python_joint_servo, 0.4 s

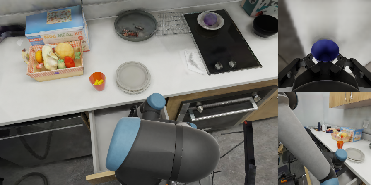R joints -218 -63 125 -148 -67 66, 509 -103 -127, 19 34 -92, -96 27 -10, 85. Camera 129 55 891, 45 -24 -86, -47 -88 0
arm.servo_j([-3.799, -1.093, 2.174, -2.589, -1.171, 1.151])
arm.gripper.move(0.085)

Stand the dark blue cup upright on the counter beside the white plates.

arm.servo_j([-3.799, -1.093, 2.177, -2.594, -1.174, 1.151])
arm.gripper.move(0.081)
